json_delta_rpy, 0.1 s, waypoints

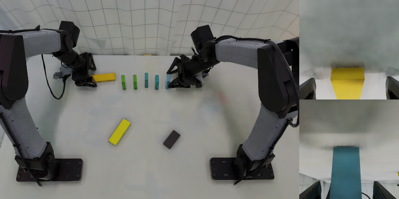R 323 -92 54, -1 66 -75, -100 -1 0, 57. L 354 211 19, 5 -34 -94, 99 12 0, 76. Camera -91 4 738, 43 -2 -90, -1 -100 2

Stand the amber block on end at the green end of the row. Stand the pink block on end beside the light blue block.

{"right": {"position": {"x": 2.5, "y": -9.4, "z": 27.4}, "rotation": {"roll": 0.2, "pitch": 0.1, "yaw": -0.3}, "grip": 0.59}, "left": {"position": {"x": -2.0, "y": 0.0, "z": -2.1}, "rotation": {"roll": -0.1, "pitch": 0.5, "yaw": 0.0}}}
